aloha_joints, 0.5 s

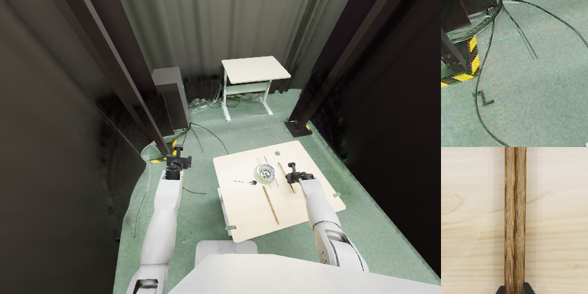R joints -10 -14 -11 49 18 -25 32, 571 -436 35, 47 12 -87, 22 -98 -1, 10. L joints -7 8 1 -98 -1 39 0, 590 295 274, 79 10 -61, 0 -99 -15, 89. Torso joints -135. Base. Camera 159 59 999, 57 0 -82, 0 -100 1
[-0.118, 0.136, 0.019, -1.710, -0.019, 0.687, 0.000, 0.99, -0.176, -0.252, -0.188, 0.850, 0.307, -0.440, 0.560, 0.11, -0.135, 0.000, 0.000, 0.000]

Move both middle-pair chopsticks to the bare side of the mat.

[-0.118, 0.136, 0.019, -1.710, -0.019, 0.687, 0.000, 0.99, -0.210, -0.254, -0.184, 0.796, 0.308, -0.403, 0.548, 0.00, -0.135, 0.000, 0.000, 0.000]
